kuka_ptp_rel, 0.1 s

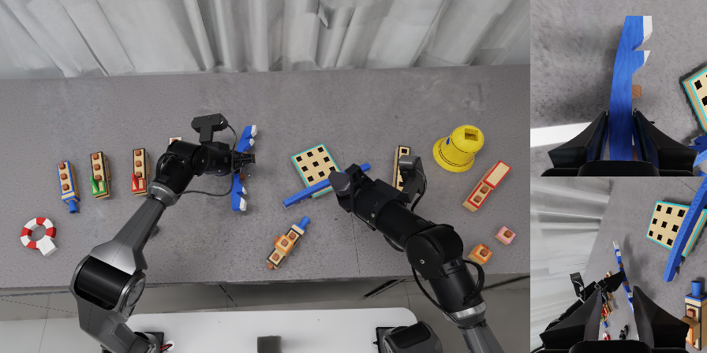R joints 20 57 -61 20 42 62, 284 -140 230, 70 47 -54, -38 -39 -84, 31. L joints -24 104 -90 -11 52 -20, 411 70 68, 36 -33 -87, -8 -94 33, 24. Camera -6 -8 888, 42 1 -91, -2 -100 -2

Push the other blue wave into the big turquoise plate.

R: PTP_REL {A1 4.31, A2 0.42, A3 0.33, A4 -5.43, A5 0.33, A6 3.87}
R: GRIP(31.7)
L: PTP_REL {A1 -0.63, A2 0.62, A3 -1.14, A4 -1.23, A5 0.21, A6 -2.54}
L: GRIP(0.0)
